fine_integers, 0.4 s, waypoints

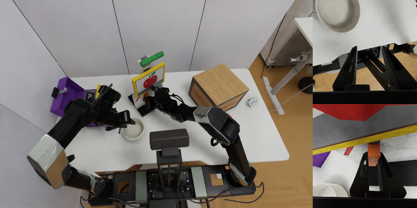R 397 89 99, 66 60 -45, 49 -80 -35, 16. L 202 160 199, 15 -45 -88, 6 -88 47, 42. Camera -85 49 829, 52 -1 -86, -5 -100 -2
39668,8894,9891,-22486,-3808,-11822,1605,20169,16008,19937,26531,1339,1846,4223

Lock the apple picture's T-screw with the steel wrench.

37816,11658,12040,-19978,-420,-8748,0,20179,16005,19928,26532,1339,1846,4242
